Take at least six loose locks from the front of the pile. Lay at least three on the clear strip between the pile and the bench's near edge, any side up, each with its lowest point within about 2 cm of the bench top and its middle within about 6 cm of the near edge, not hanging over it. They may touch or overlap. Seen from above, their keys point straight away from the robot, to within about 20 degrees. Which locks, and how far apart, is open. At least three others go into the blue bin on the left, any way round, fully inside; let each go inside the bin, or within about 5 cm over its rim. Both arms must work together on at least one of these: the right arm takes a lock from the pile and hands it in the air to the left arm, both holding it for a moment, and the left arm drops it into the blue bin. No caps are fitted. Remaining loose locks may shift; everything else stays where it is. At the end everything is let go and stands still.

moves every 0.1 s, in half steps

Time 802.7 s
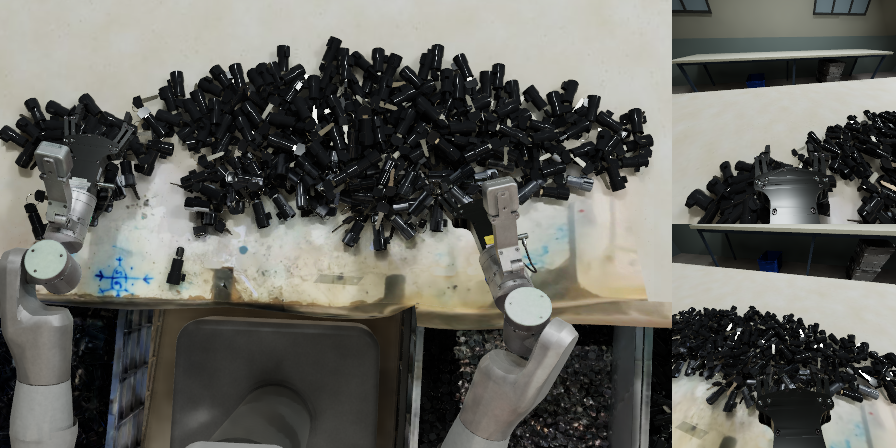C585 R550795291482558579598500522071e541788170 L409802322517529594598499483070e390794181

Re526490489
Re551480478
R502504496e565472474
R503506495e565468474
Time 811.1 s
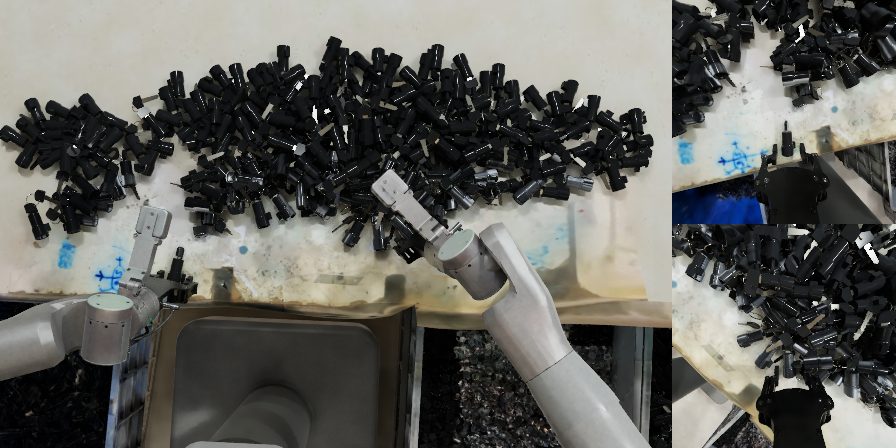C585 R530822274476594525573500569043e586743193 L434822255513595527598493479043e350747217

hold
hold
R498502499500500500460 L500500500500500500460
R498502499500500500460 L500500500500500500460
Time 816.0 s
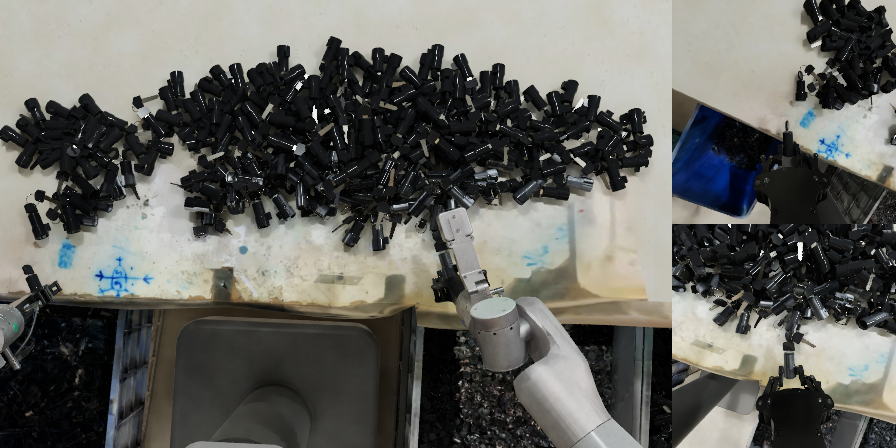C585 R546816256490594533596500528028e593721175 L378814248495596527588492547023e334721175

R514504483498516499490 L432504462497474501490
R516504484498516499490 L432504458497474501490
R511504483500516500490 L437504456497474501490
R514504483498514499490 L437506452497472501490
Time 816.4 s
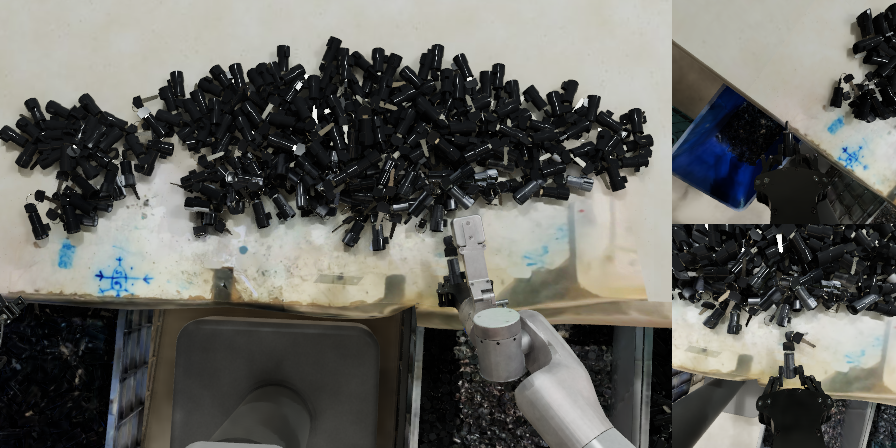C585 R549816253494594534599500516028e593718173 L365815240490596524578492562023e336716164

R508504486498508499490 L461504467500482500490
R509502491500508500490 L471518461499484502490
R509504487500512500490 L470530451499482502490
R510504490499510497490 L477528455497486501490
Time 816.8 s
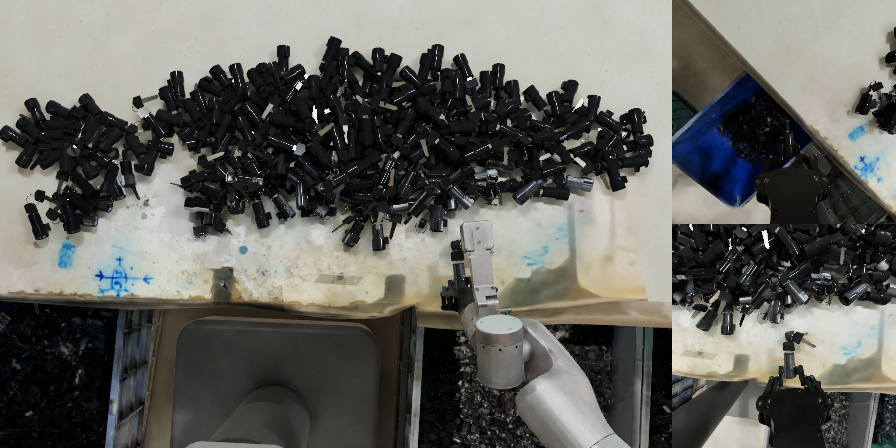C585 R551817252497594534600500509028e593716172 L359818233487596523569492572023e338713158

R506504489498506499490 L492538464497494501490
R505502491500508500490 L502556467500498500490
R508502490498508499490 L504560463
R507504488498508499490 L502562467
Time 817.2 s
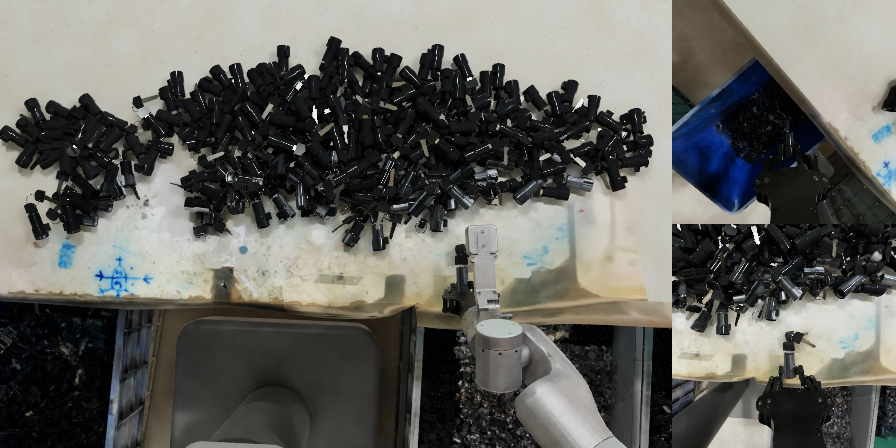C585 R552817250499594534600500504028e592715172 L359828227486596524568492573023e337713160

R508504490500508500490 L503568474499500502490
R506504489498506499490 L503558479
R507506492498506499490 L504558477
R504510493500506500490 L501566478502502501490
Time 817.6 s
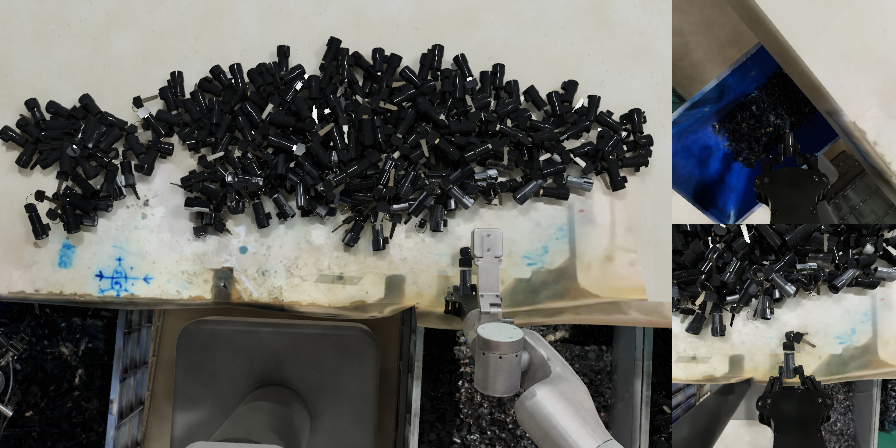C585 R553817249501594534600500499028e592714172 L359840224485596525567491573023e335716168

R504510493 L502548480
R502512492 L501548478
R503516495 L500558484
R502516496 L501568473499502502490
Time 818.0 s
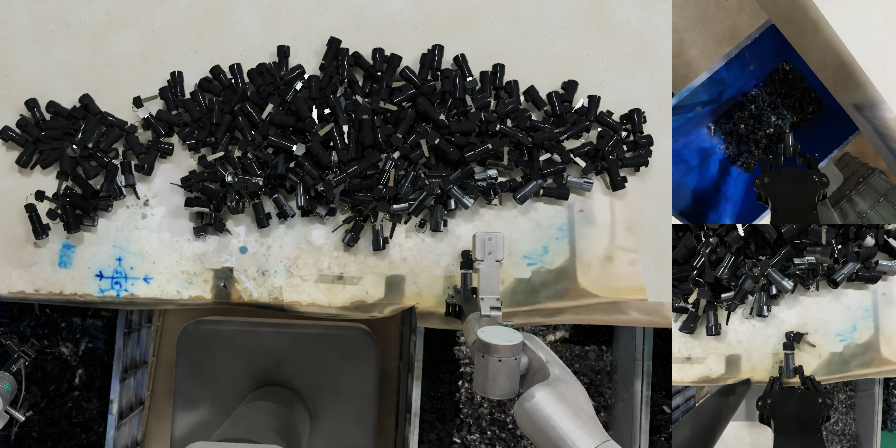C585 R553820248501594534600500498028e592715172 L359850221485595526568491573023e334722176

R499514497 L502562476
R498510499 L502544480
R501508498 L501534487
R503506499 L501532489
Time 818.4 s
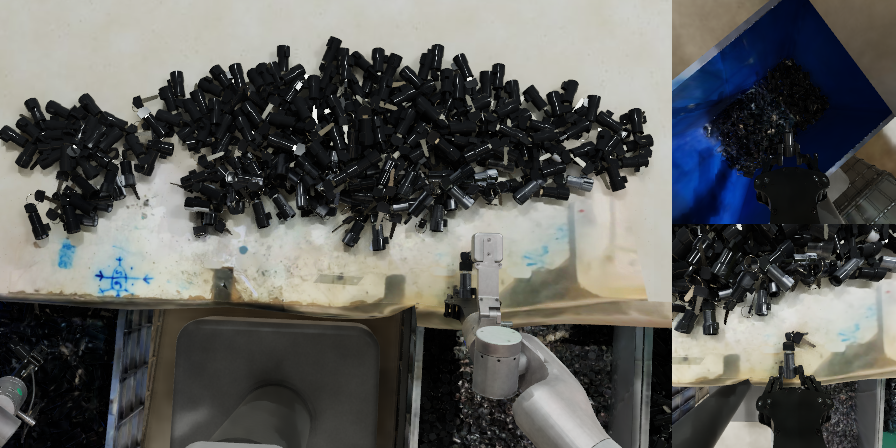C585 R553821248501594534600500498028e593716172 L360859218485595526568491573023e334727183

R501506498 L502532488499502502490
R500506500 L501526489
R500504500 L500518491
L498514495
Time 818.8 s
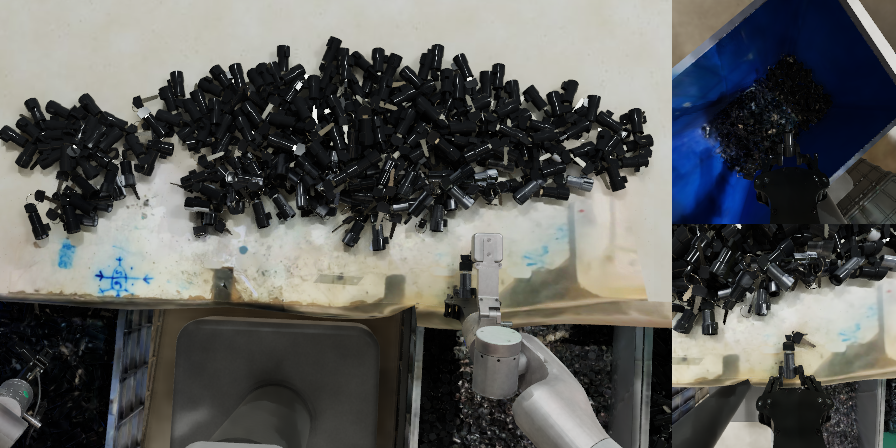C585 R553821248501594534600500497028e593716172 L360863216485595526568491572023e335731187

L498514495
L499516493
R500504500 L499516493
L499516493
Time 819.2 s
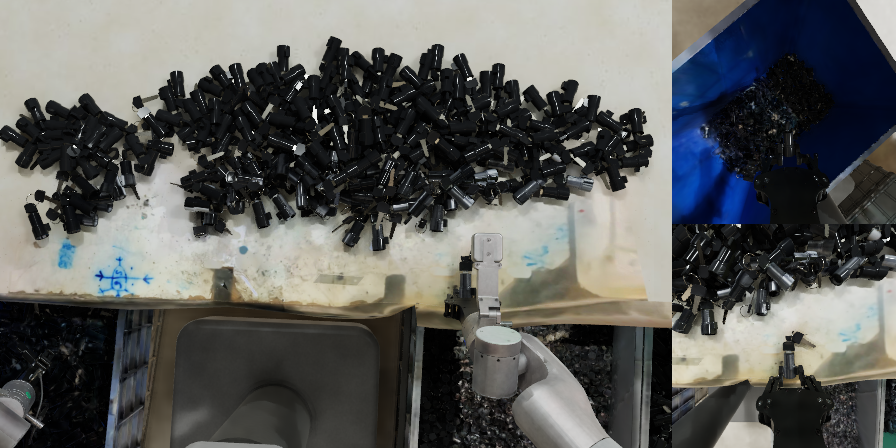C585 R553822248501594534600500498028e593716172 L360866216485595526568491572023e335732188

L500512496
L499506497
hold
hold
hold
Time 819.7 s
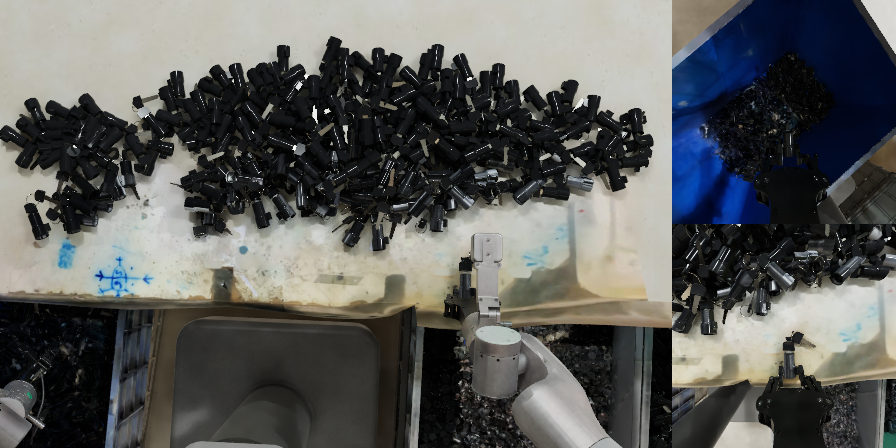C585 R553822248501594534600500498028e593716172 L360867215485595526569491572023e335733189

R500500500500502500514 L498502499502502501517
R500500500500502500513 L501502498502502501517
R498500499499500502511 L501502498500500500514
hold
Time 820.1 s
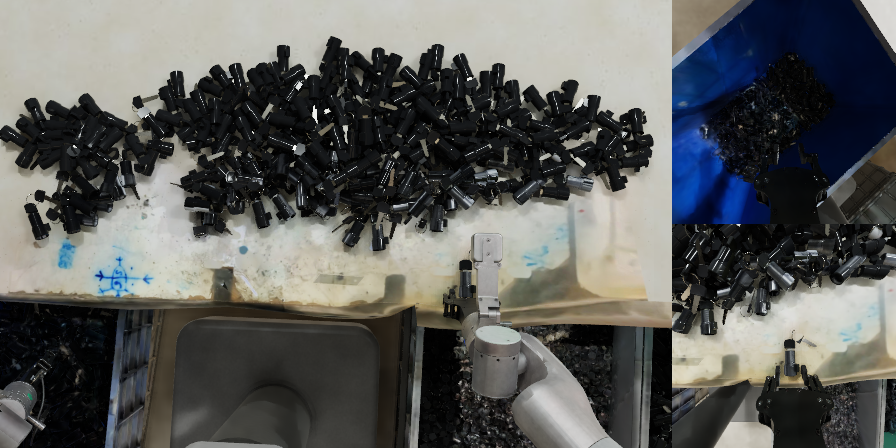C585 R553822248501594534600500497040e593716173 L360867215484595526569491572039e336734189

hold
hold
hold
R502492501 L500486504
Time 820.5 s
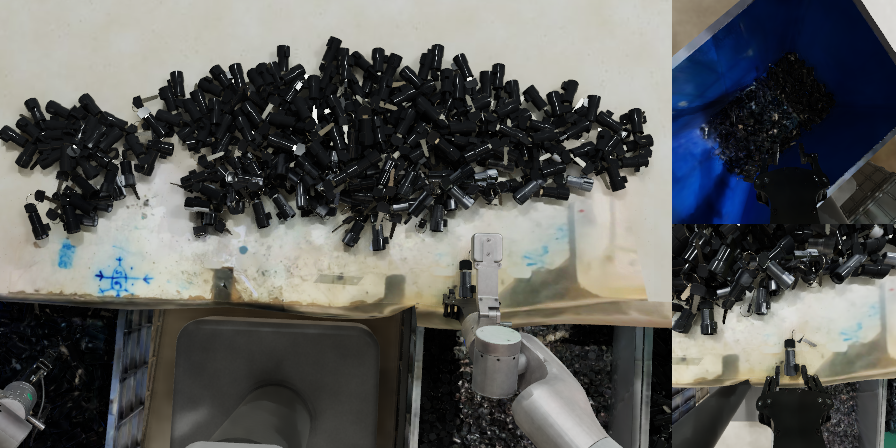C585 R553822247501594534600500497040e593716172 L360867215485595526569491572039e335733189

R502486501 L498472508
R499474502 L498456512
R498466504501502498500 L499446518498498499500
R496464511 L497440521
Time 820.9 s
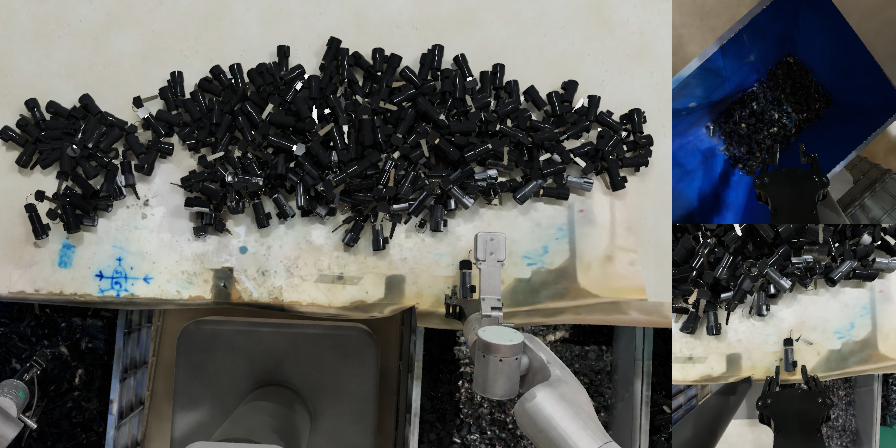C585 R553817248502594533600500496040e592714172 L360858217485596525569492572039e334727182

R492468518 L497438526
R489478524 L496436523
R486486529 L498434524501498498500
R486494526 L497430526499496497500
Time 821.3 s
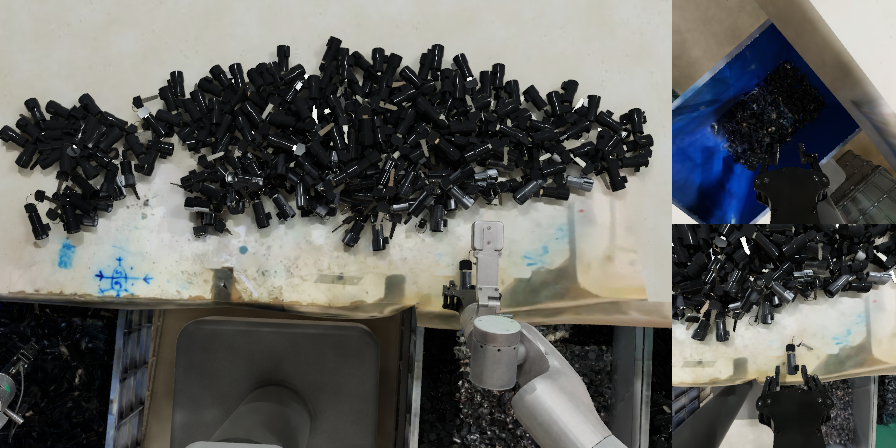C585 R552814252502594533600499496040e593716173 L359846220486596523569493572039e334719172

R487496523 L497428526
R489498519 L496426528
R490498518 L495424525500498500500
R492498514502502501500 L497444521
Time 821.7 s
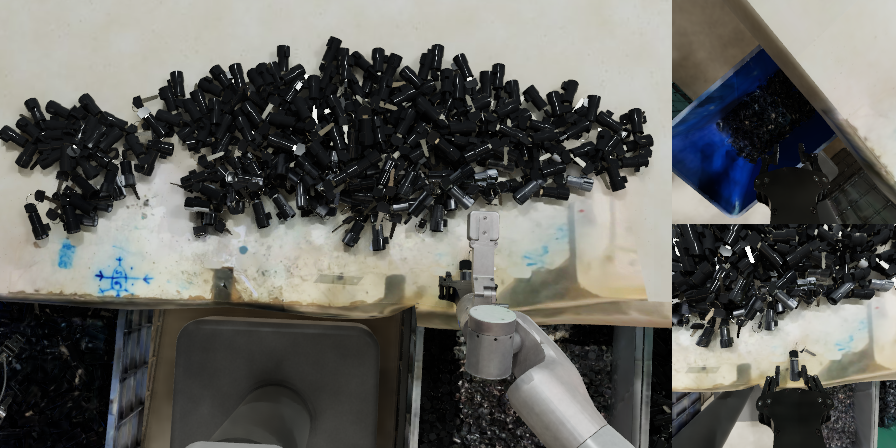C585 R550813255502594534600499496040e593720175 L359832224486596522568493573039e336714163

R491500511 L496446528e508482477
R493500512 L496438528
R493498512 L493436530
R492498514 L506446542500502500500
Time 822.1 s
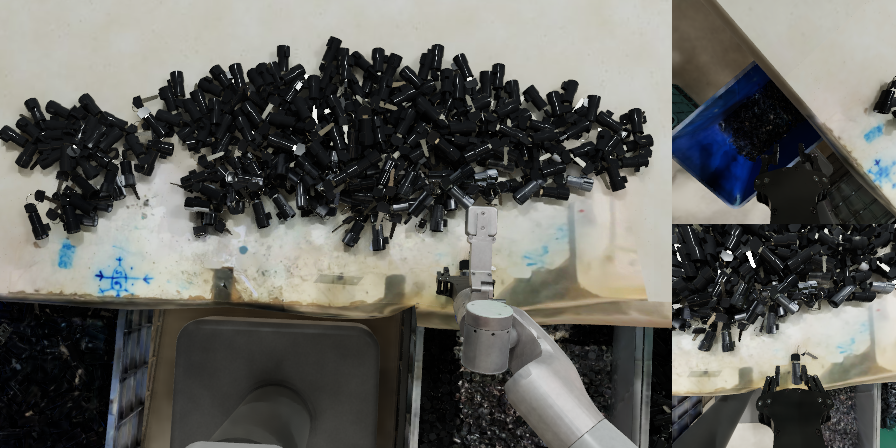C585 R550813257503594534600499495040e593722176 L358821229486597521567494574039e338712159

R492498514 L520454555500506500500
R491498511 L522464551504508500500
R493498512 L530480546504508500500
R492498514 L542490544502508501500
